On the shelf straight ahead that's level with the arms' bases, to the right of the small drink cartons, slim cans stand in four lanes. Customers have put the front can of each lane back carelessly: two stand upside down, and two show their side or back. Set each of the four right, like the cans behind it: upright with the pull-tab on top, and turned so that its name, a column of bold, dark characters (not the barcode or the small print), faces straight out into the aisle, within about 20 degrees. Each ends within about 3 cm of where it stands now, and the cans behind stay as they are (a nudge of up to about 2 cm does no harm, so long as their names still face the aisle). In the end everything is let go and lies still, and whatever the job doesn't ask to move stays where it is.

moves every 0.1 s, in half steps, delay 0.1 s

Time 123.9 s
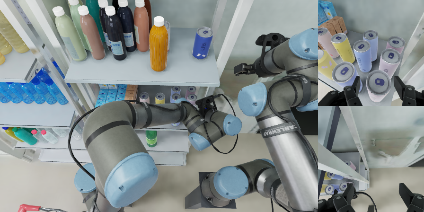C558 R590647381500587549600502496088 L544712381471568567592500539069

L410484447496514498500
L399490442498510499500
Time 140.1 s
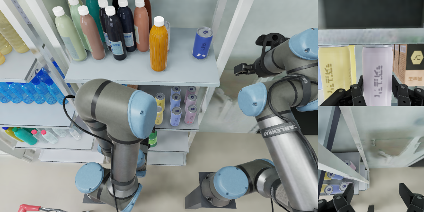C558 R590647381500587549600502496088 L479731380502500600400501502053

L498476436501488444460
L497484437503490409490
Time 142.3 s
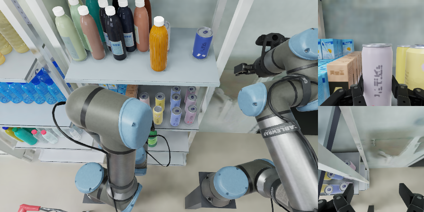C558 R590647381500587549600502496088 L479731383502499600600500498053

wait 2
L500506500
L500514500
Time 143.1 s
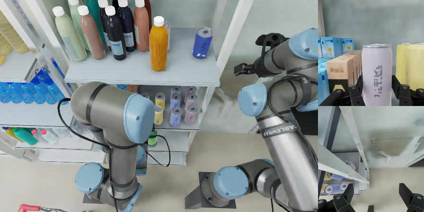C558 R590647381500587549600502496088 L479732383502499600600501498063

L506490417500500559500
L513492436501500581500
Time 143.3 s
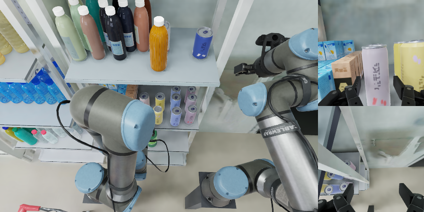C558 R590647381500587549600502496088 L479731376502500600599511498067

L521498461502500606500
L526500475501500616500
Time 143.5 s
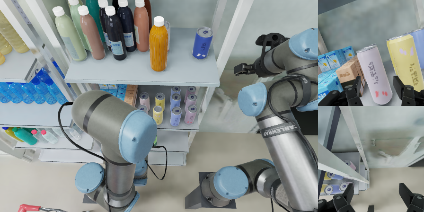C558 R590647381500587549600502496088 L480731370502500600593538498067

L530502487503500623500
L530502487503500623500
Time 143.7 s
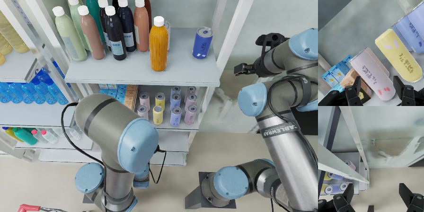C558 R590647381500587549600502496088 L482731368502500600573569499067

L531504490503500623500
L530502491503500623500
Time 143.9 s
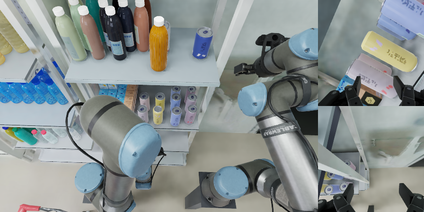C558 R590647381500587549600502496088 L485731367502500600541591499067

L530502496503500623500
L529502498503500623500
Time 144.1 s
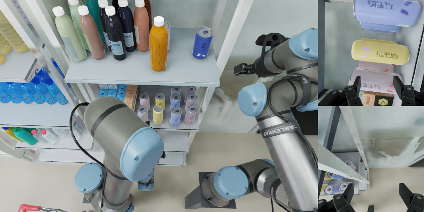C558 R590647381500587549600502496088 L488731367502500600503600500067

L530504502503500623500
L531504505503500623500
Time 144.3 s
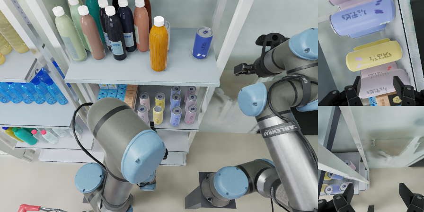C558 R590647381500587549600502496088 L491731367502500600465594501067

L529502508503500623500
L532502507503500623500
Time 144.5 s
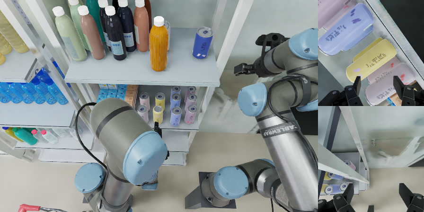C558 R590647381500587549600502496088 L493731367502500600432574502067

L529502508503500623500
L532504507503500623500
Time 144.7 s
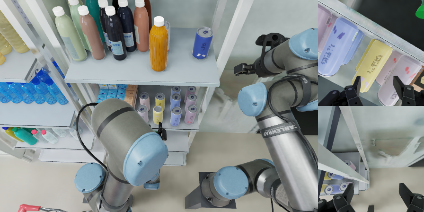C558 R590647381500587549600502496088 L496731368502500600410542502067

L517502505500500579500
L508502501500500535500
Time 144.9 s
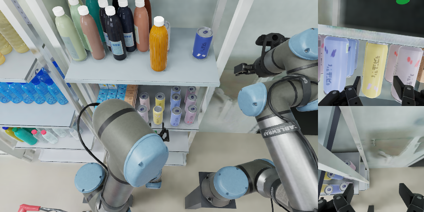C558 R590647381500587549600502496088 L499731369503500600400507503067

hold
hold
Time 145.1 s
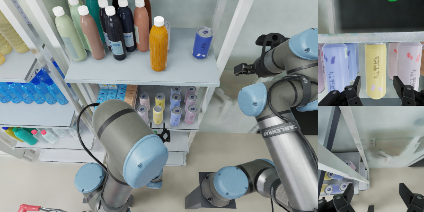C558 R590647381500587549600502496088 L499731369503500600400500503067

hold
hold
